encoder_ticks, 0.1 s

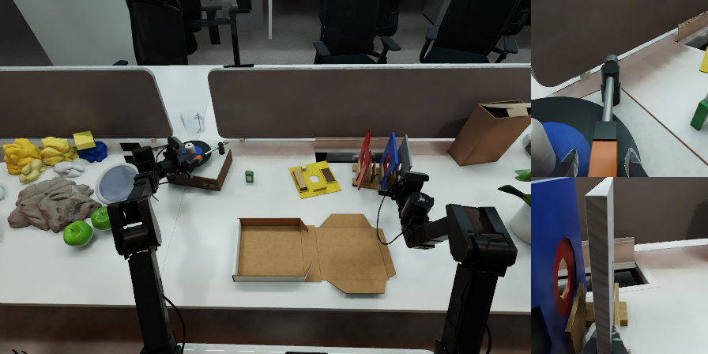R joints -5 128 57 64 8 0, 558 -368 92, 97 -20 -11, -20 -98 -1, 6. L joints 19 145 117 3 61 24, 637 357 117, 68 -69 -24, -71 -70 0, 29. Camera -66 76 819, 66 3 -75, 2 -100 -2
1988,3503,2702,2773,2135,2049,6,2260,3702,3380,2081,2747,2326,29

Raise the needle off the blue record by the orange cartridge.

1995,3419,2640,2758,2142,2050,0,2259,3703,3380,2081,2746,2326,30
